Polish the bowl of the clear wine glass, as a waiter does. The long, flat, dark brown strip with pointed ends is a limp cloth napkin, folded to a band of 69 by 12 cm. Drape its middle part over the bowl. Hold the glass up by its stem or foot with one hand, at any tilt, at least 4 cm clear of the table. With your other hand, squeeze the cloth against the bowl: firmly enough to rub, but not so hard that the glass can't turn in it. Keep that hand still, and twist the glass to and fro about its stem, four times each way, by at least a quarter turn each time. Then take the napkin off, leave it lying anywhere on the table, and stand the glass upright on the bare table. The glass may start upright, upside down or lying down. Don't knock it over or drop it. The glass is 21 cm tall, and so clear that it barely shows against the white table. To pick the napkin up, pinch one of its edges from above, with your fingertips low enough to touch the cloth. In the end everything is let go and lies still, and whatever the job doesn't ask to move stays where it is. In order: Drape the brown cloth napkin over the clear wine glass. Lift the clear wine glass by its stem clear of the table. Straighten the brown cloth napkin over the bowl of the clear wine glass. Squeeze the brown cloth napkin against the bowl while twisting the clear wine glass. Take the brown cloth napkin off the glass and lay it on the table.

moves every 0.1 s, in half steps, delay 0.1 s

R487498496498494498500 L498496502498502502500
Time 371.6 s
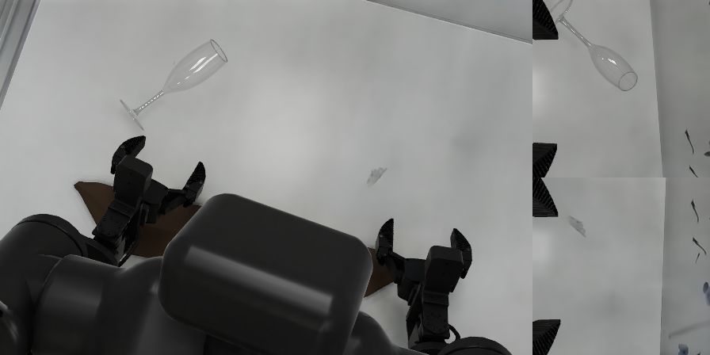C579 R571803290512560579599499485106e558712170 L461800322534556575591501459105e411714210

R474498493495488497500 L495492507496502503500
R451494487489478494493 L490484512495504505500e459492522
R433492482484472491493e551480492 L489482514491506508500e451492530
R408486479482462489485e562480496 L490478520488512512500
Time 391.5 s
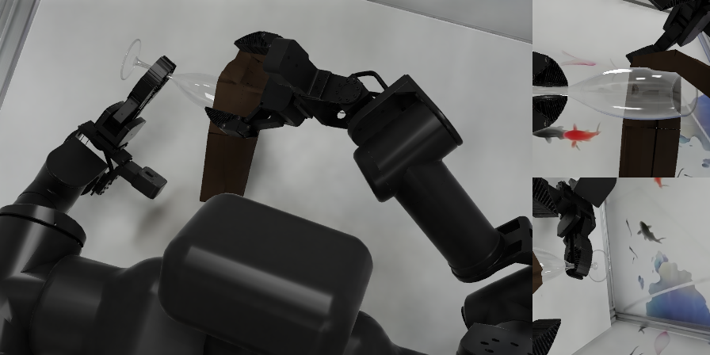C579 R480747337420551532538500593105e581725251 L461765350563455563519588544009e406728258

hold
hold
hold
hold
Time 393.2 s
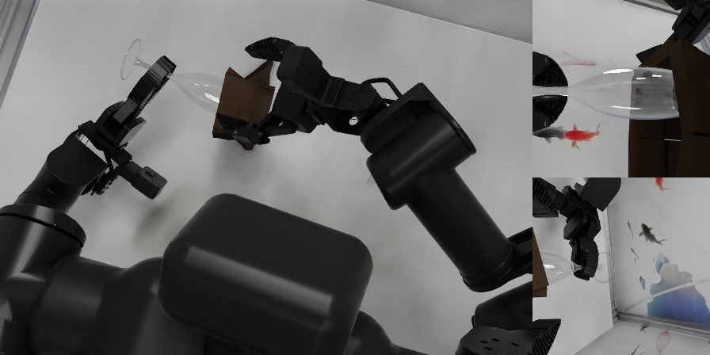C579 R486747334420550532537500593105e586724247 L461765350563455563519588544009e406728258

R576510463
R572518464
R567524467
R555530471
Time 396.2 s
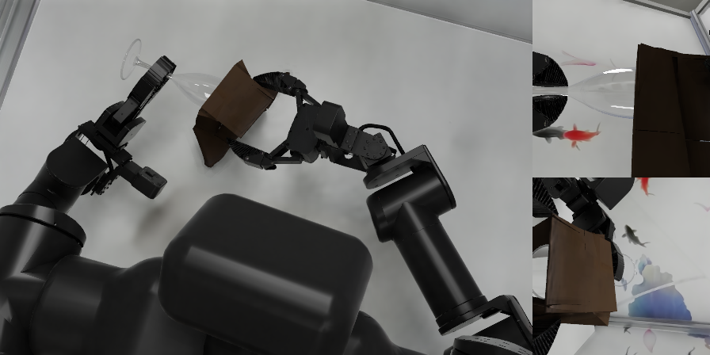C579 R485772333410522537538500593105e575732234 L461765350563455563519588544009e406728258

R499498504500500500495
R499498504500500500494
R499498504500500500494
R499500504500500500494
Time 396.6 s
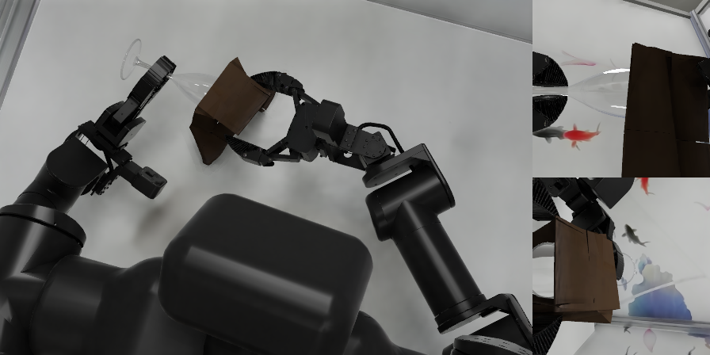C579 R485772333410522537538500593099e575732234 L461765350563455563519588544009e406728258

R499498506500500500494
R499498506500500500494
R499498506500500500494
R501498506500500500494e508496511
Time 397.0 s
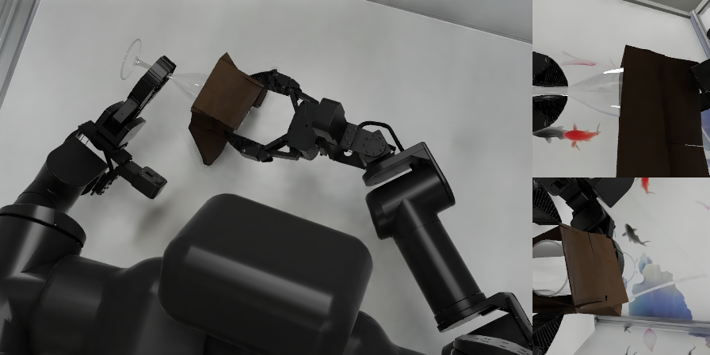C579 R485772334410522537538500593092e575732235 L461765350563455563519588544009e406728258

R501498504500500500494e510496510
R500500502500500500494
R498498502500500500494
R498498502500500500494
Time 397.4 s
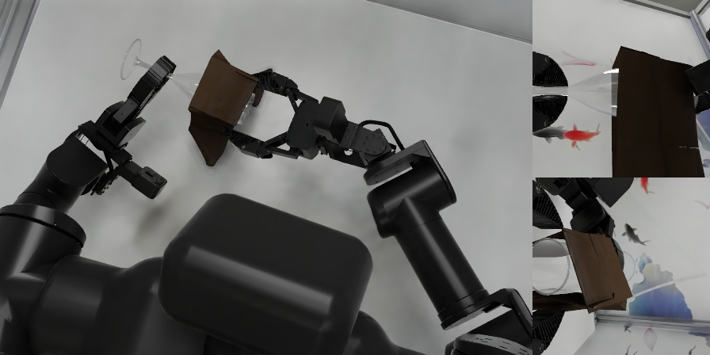C579 R485772334410522537538500593085e576732236 L461765350563455563519588544009e406728258

R498498502500500500494
R498498502500500500494
R500498502500500500494
R500498502500500500494
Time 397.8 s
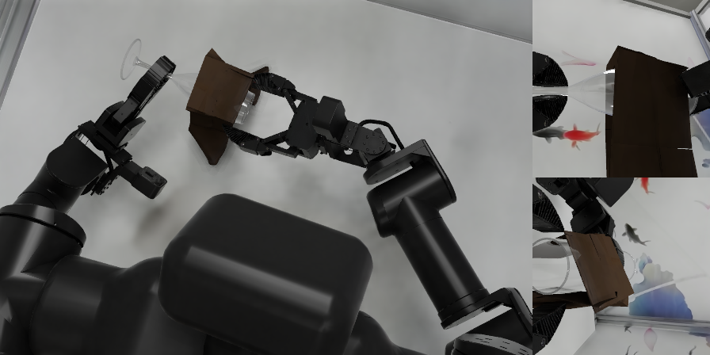C579 R485772334410522537538500593079e576732236 L461765350563455563519588544009e406728258

R500500500500500500494
R500500500500500500494
R500500500500500500494
R500500500500500500494
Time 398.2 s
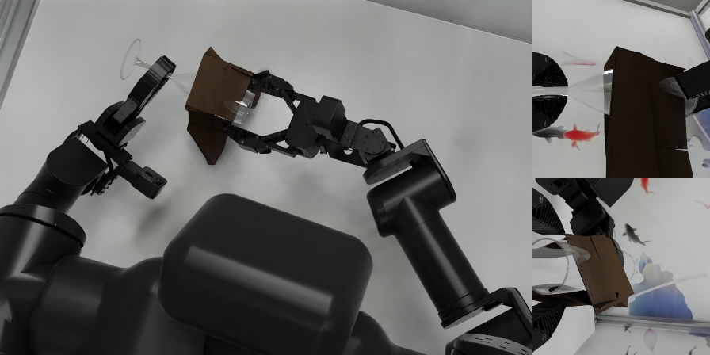C579 R485772334410522537538500593073e576732236 L461765350563455563519588544009e406728258

R500500502500500500494
R500500502500500500494
R502500500500500500494
R500500500500500500495
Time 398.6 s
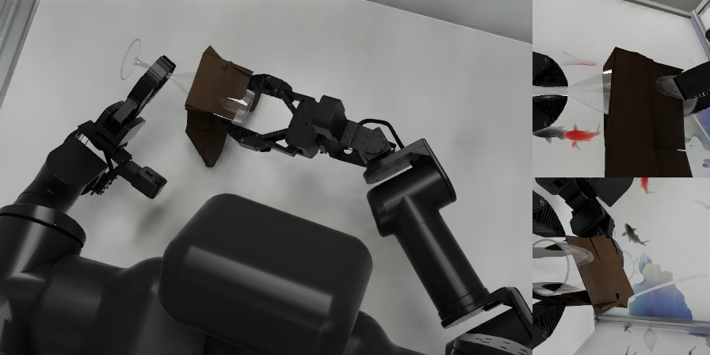C579 R485772334410522537538500593069e576732236 L461765350563455563519588544009e406728258

R500500500500500500507
hold
R506500499
R509500496
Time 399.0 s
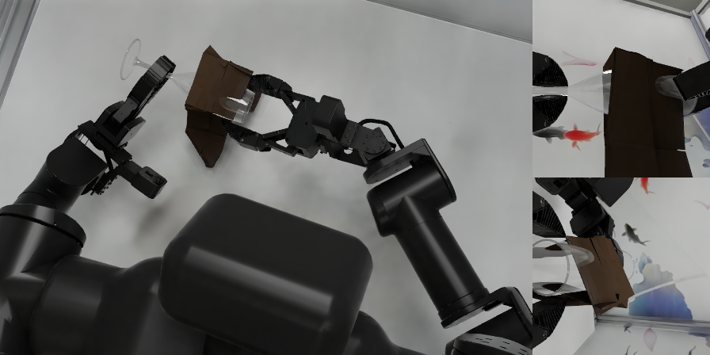C579 R485772334410522537538500593069e576732236 L461765350563455563518588544009e406728258

R515500493
R521500492
R525502491 L496500503
R525502491 L496500503
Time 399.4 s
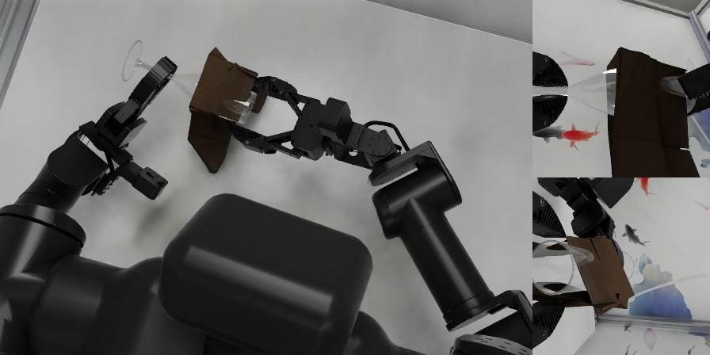C579 R488772333409522537537500593068e578731235 L461765350563455563519588544009e406728258

R519502492 L496500503
R513500493
R507500497
R504500497500500500507
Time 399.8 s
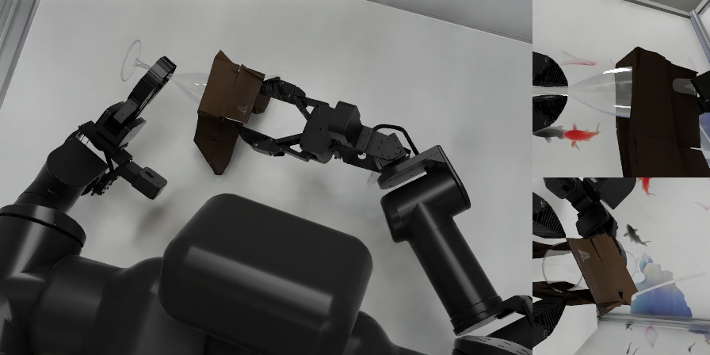C579 R491772332410522537538500593067e580731234 L461765350563455563519588544008e406728258

hold
hold
hold
R502500498500500500507
hold
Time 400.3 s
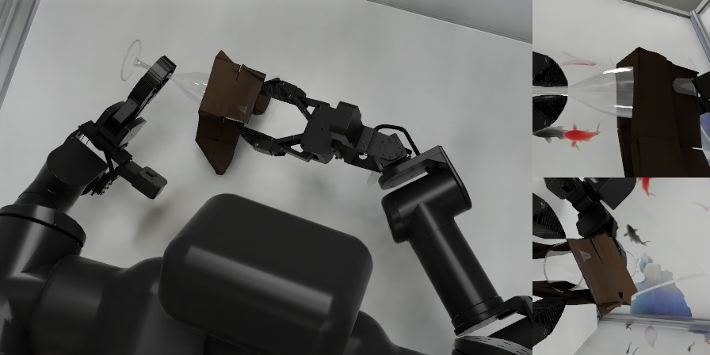C579 R491772332410522537538500593066e580731233 L461765350563455563519588544008e406728258

hold
hold
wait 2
R500500502500500502540
R501500504500500500540
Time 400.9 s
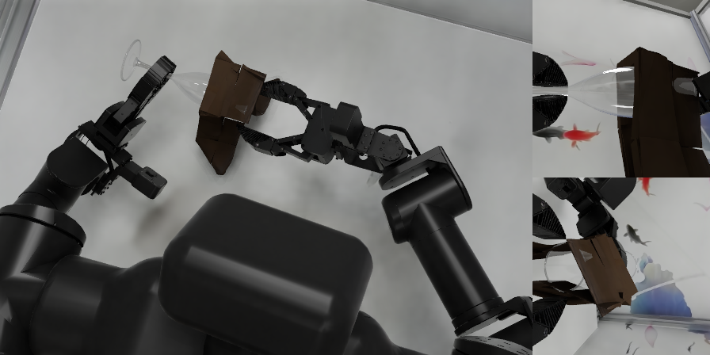C579 R491772332410522537538500593069e580731233 L461765350563455563519588544008e406728258

R500502502500500500532
R498498502502500500514
hold
hold
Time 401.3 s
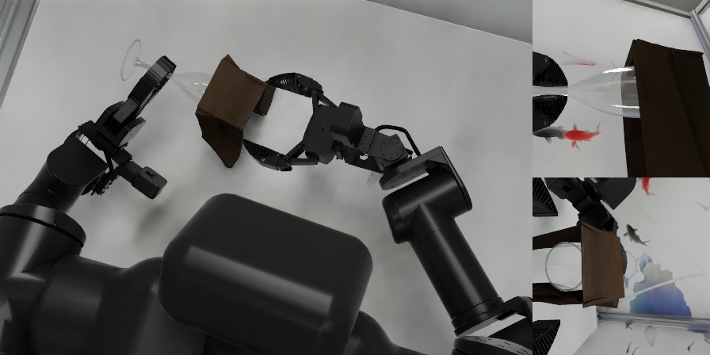C579 R492772332410522537538500593106e580731233 L461765350563455563519588544008e406728258

hold
hold
hold
hold
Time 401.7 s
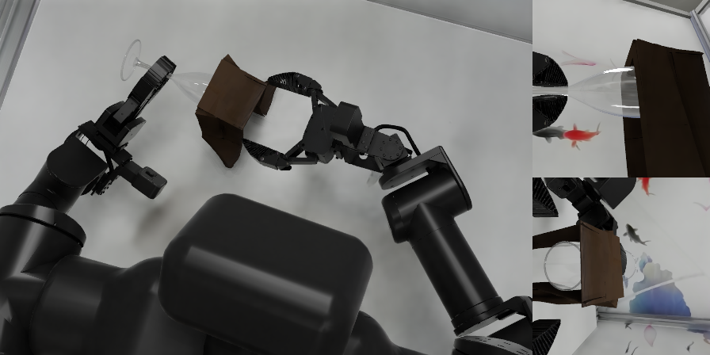C579 R492772332410522537538500593105e580731234 L461765350563455563519588544008e406728258

hold
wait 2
R494500501
R489500504
R477502507
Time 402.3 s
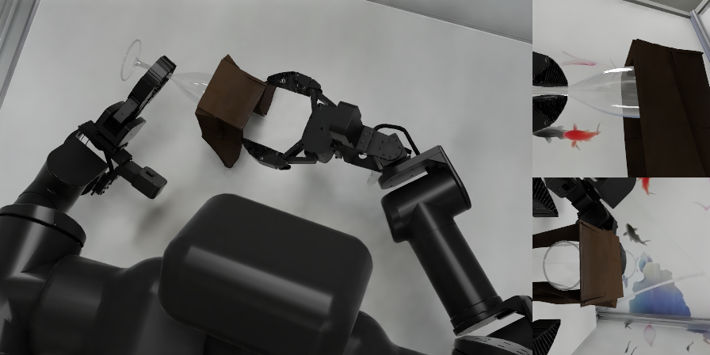C579 R491772333410522537538499592105e579731234 L461765350563455563519588544008e406728258

R469504510
R465502511
R468502512
R475502509
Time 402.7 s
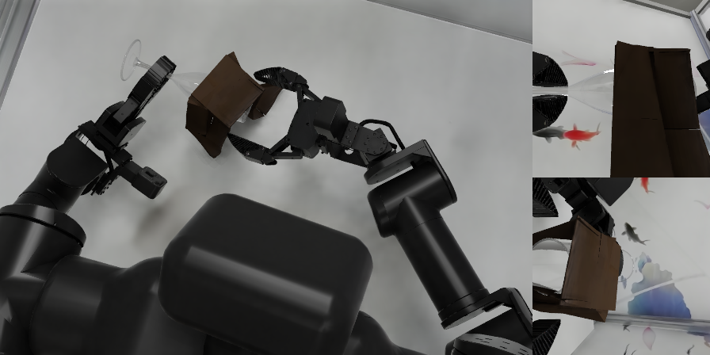C579 R485772335410521537538499592105e576732236 L461765350563455563519588544008e406728258

R483502505
R492502502498500500495
R498502500498500500495
R500502500498500500495
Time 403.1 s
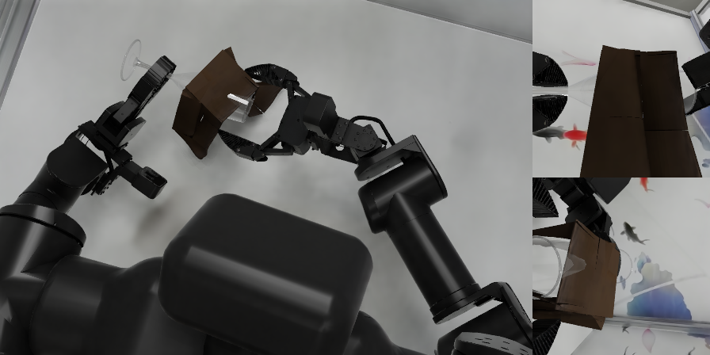C579 R482772336410521537538500593104e574732238 L461765350563455563519588544008e406728258

R500500500500500500494
R500500500500500500494
R500500500500500500494
R500500500500500500494
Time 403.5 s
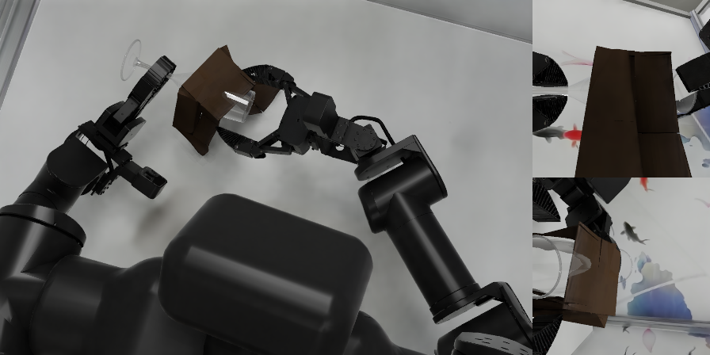C579 R482772336410521537538500592097e574732238 L461765350563455563519588544008e406728258

R500500500500500500494
R500500500500500500494
R500500500500500500494
R500500500500500500494
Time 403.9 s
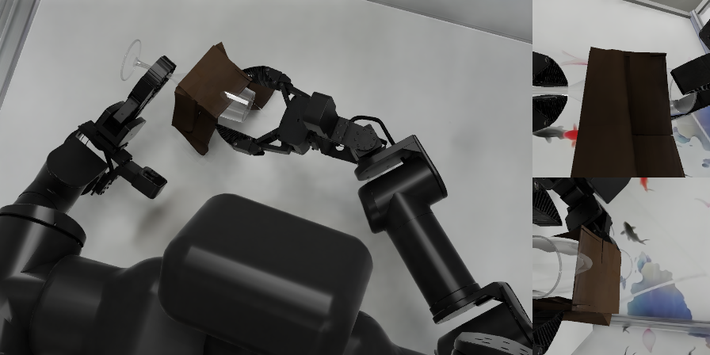C579 R482772336410521537538500592090e574732238 L461765350563455563519588544008e406728258

R500500500500500500494
R500500500500500500494
R500500500500500500494
R500500500500500500494
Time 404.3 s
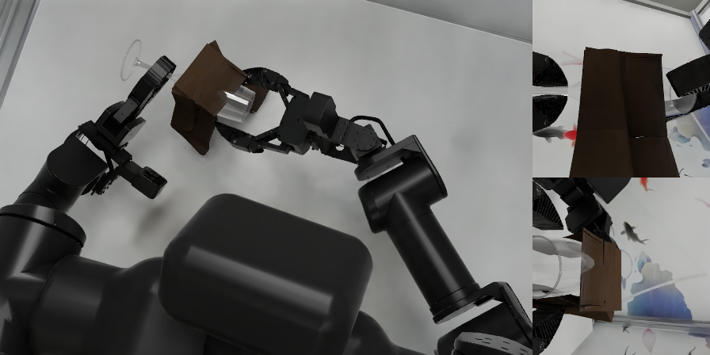C579 R482772336410521537538500592083e574732238 L461765350563455563519588544008e406728258

R500500500500500500494
R500500500500500500494
R500500500500500500494
R500500500500500500494
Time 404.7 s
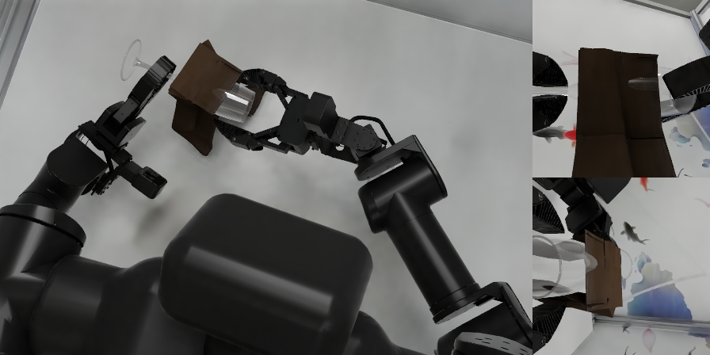C579 R482772336410521537538500592076e574732238 L461765350563455563519588544008e406728258

R500500500500500500494
R500500500500500500494
R500500500500500500494
R500500500500500500494
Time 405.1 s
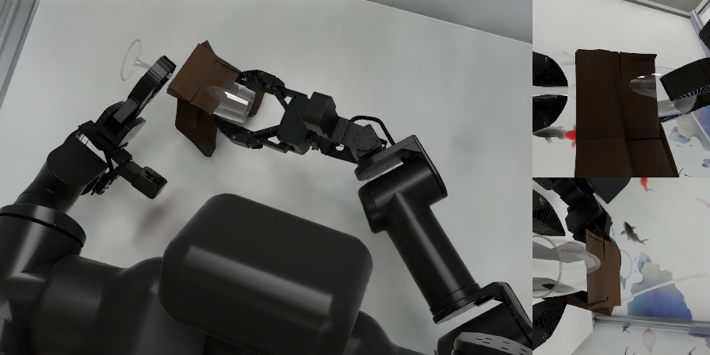C579 R482772336410522537538500592071e574732238 L461765350563455563519588544008e406728258

R500500500500500500494
R500500498500500500494
R500500498500500500494
R500500500500500500495
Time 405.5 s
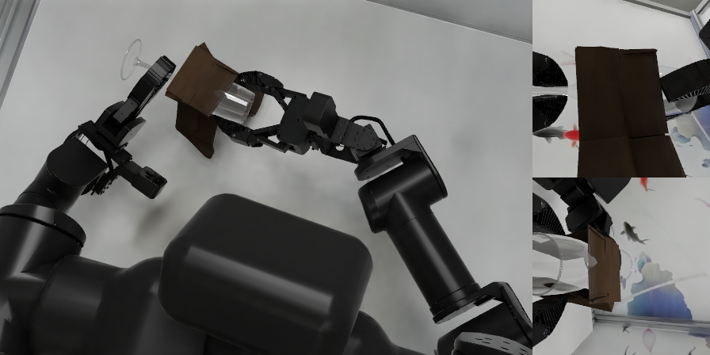C579 R482772336410522537538500592066e574732238 L461765350563455563519588544008e406728258

R500500500500500500495
R500500500500500500507
hold
hold
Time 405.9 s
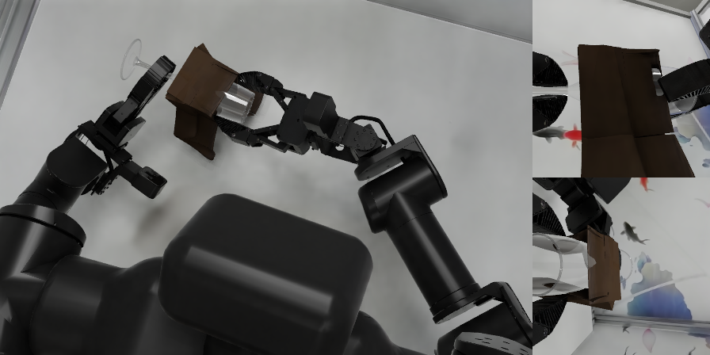C579 R482772336410522537538500592065e574732238 L461765350563455563519588544008e406728258

hold
R499500496500500500520
R499500494500500500520
R496502491500500500535
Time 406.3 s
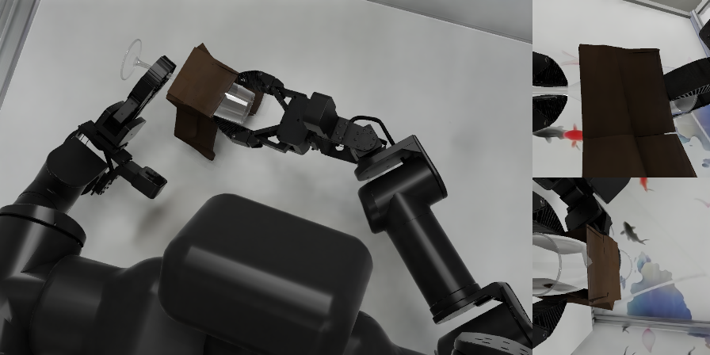C579 R482772336410521537538500592074e574732238 L461765350563455563519588544008e406728258

R496504491500500500526
R496502491498498500517
R498500492500500500507
R499500494
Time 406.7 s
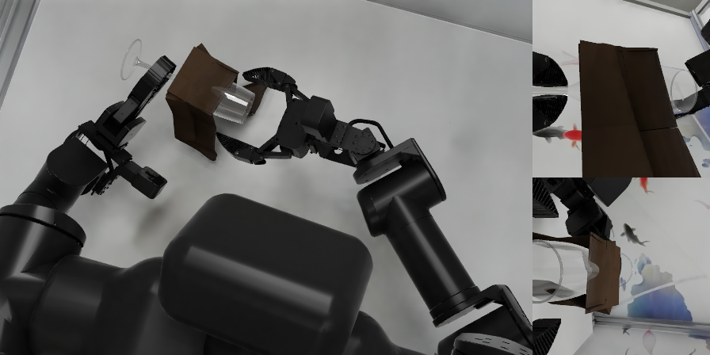C579 R481772335410521537538500592105e574732237 L461765350563455563519588544008e406728258

R499502494e509496504
Re509496506
hold
hold
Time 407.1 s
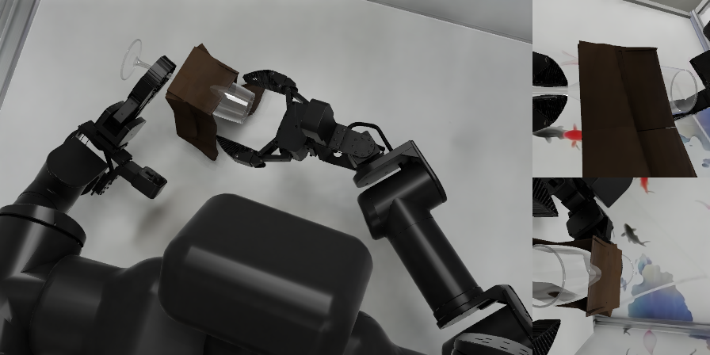C579 R481773334410522537538500592105e575732237 L461765350563455563519588544008e406728258

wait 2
R504498509
R505498515
R502500520
R498500521
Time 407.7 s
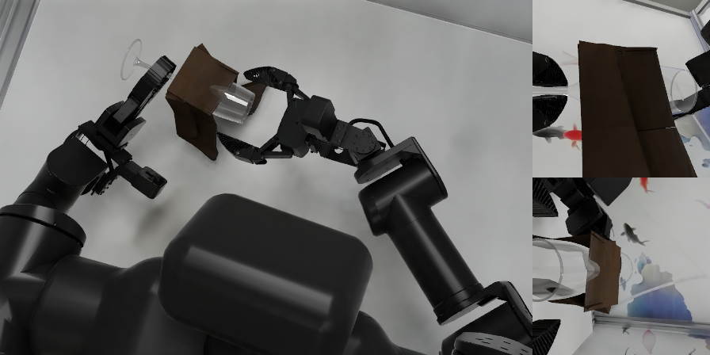C579 R481772335410521537538500593105e575732238 L461765350563455563519588544008e406728258

R492500510
R487500496
R483502487
R478504480e506498497
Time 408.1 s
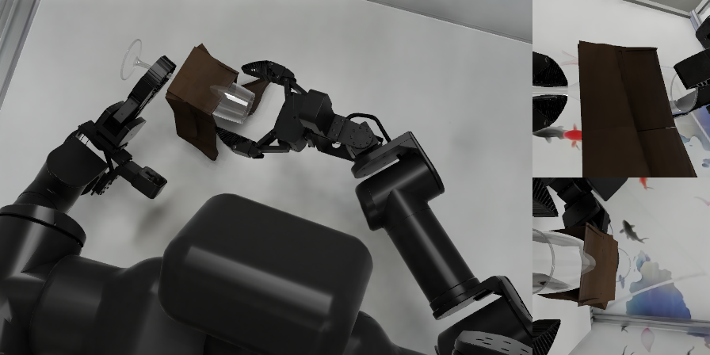C579 R480772337410521538538499592105e574732240 L461765350563455563519588544008e406728258

R475504488e501498506
R475504499
R479500506
R483504505
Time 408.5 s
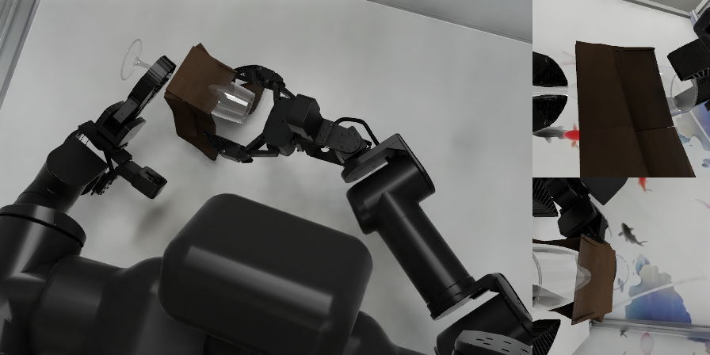C579 R475772336410521537538500592105e573732240 L461765350563455563519588544008e406728258

R491504504
R496504501
R500504500
R500504500
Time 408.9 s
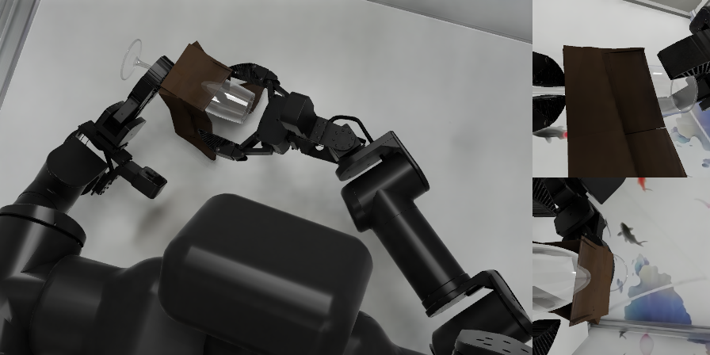C579 R474772336410521537538500592105e572732241 L461765350563455563519588544008e406728258

R500504500
hold
hold
hold
hold
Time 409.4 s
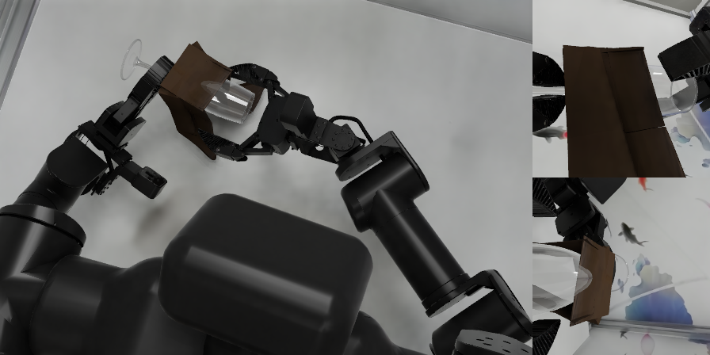C579 R474772336410521537538500592105e572732241 L461765350563455563519588544008e406728258

hold
hold
hold
hold
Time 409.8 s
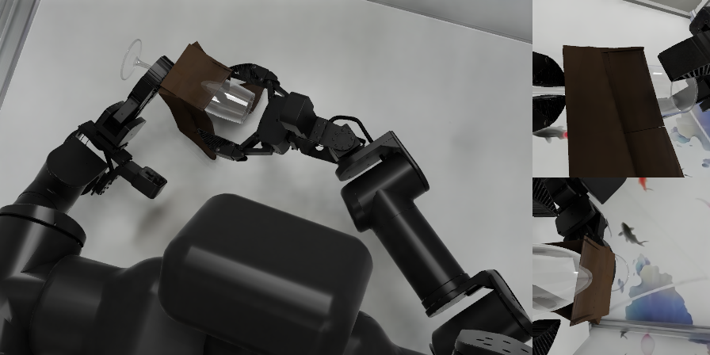C579 R474772336410521537538500592105e572732241 L461765350563455563519588544008e406728258

R500500502500500500495
R501500506500500500495
R502500510500500500495
R502498510500498500494
R502498510500500500494
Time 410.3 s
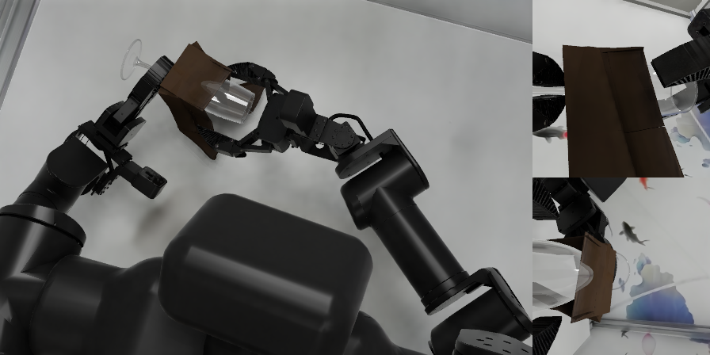C579 R474773337410522537538500593100e571732242 L461765350563455563519588544008e406728258

R504496511500500500494
R503498507500500500494e509494513
R503498506500500502494e510494510
R502500500500500500494
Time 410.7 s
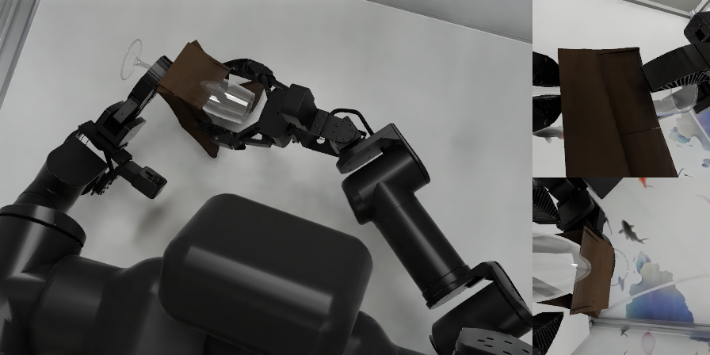C579 R474772339410522537538500593093e572731244 L461765350563455563519588544008e406728258

R502502498500500500494
R500498498500500500494
R500498498500500500494
R500498500500500500494
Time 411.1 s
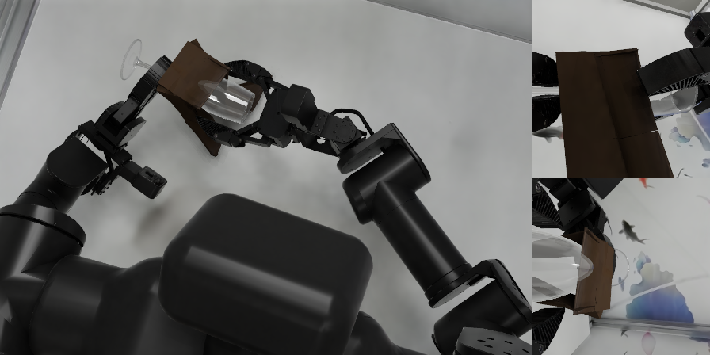C579 R474772339410522537538500593086e572731245 L461765350563455563519588544008e406728258

R500500500500500500494
R500500500500500500494
R500500500500500500494
R500500500500500500494
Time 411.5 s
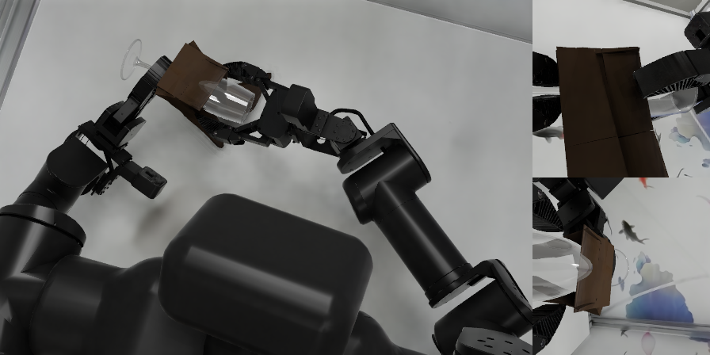C579 R474772339410522537538500593079e572731245 L461765350563455563519588544008e406728258

R500500500500500500494
R500500500500500500494
R500500500500500500494
R500500500500500500494
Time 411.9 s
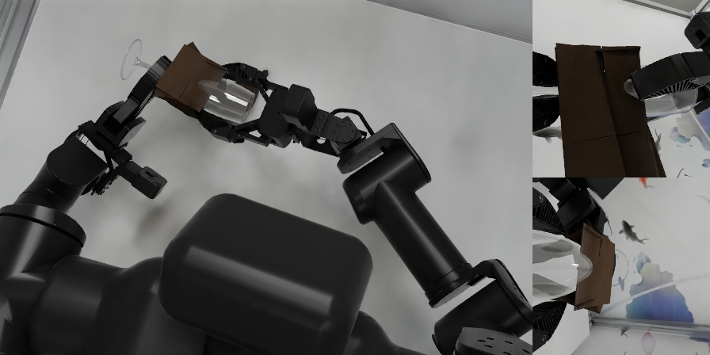C579 R474772339410522537538500593074e572731245 L461765350563455563519588544008e406728258

R500500500500500500494
R500500500500500500495
R500500500500500500507
hold
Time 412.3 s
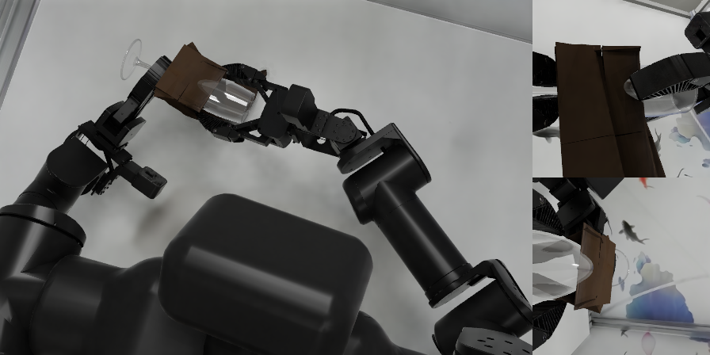C579 R474772339410522537538500593072e572731245 L461765350563455563519588544008e406728258

hold
R506500497
R509500496
R519500492
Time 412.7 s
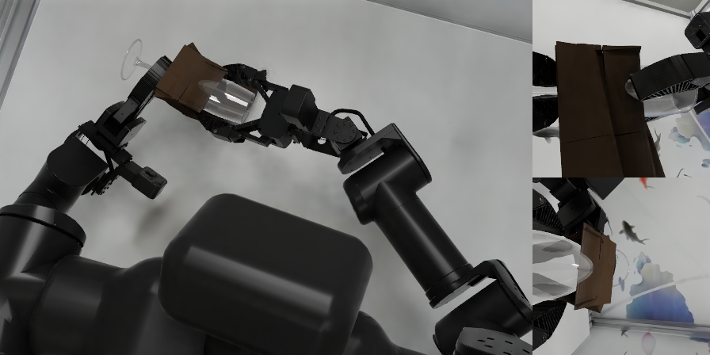C579 R475772338410522537538500593072e573731244 L461765350563455563519588544008e406728258

R527498491
R531498490
R531500492
R525500493
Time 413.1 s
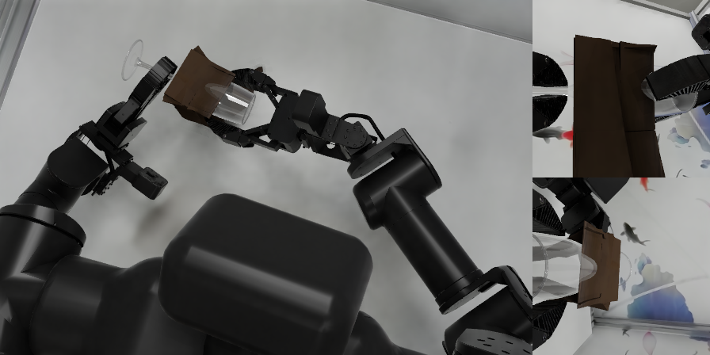C579 R479772336410522537537500593072e576730242 L461765350563455563519588544008e406728258

R522498496
R512496500
R506496501
R502496502
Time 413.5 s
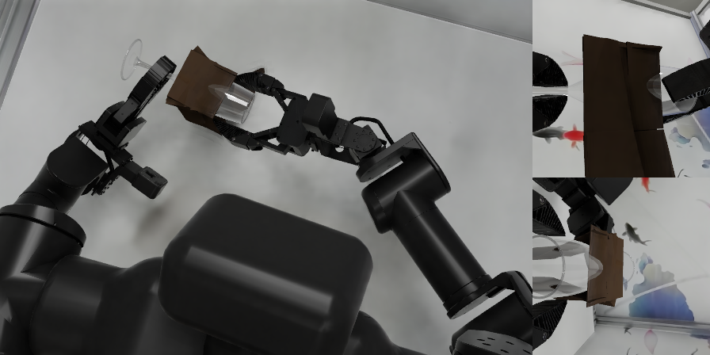C579 R482773335410522537538500593071e578730241 L461765350563455563519588544008e406728258

R502496502500500502507
hold
hold
hold
